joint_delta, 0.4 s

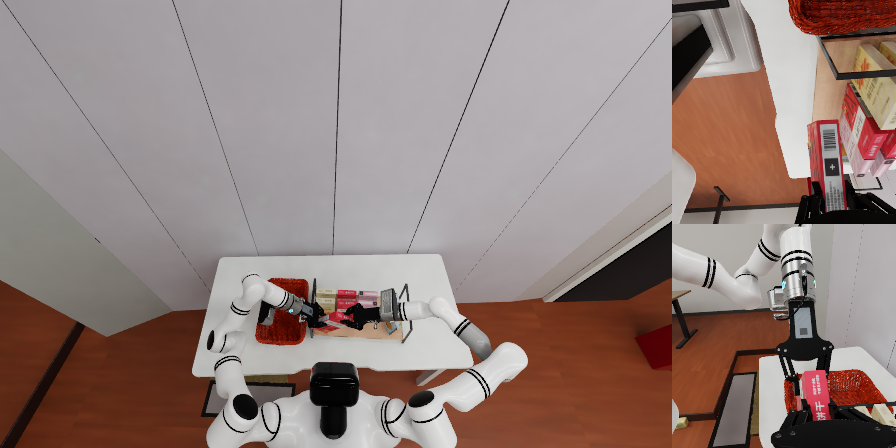R joints 35 56 -124 -99 -32 -50 104, 306 -45 345, 7 89 -45, 100 -8 -1, 19. L joints -52 -90 -99 -90 -89 105 38, 312 27 309, -5 -64 -77, 100 -8 0, 24. Camera -67 15 1344, 62 -3 -78, -1 -100 3

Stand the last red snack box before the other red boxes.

R536468481527480466527497 L501560454533448548523516
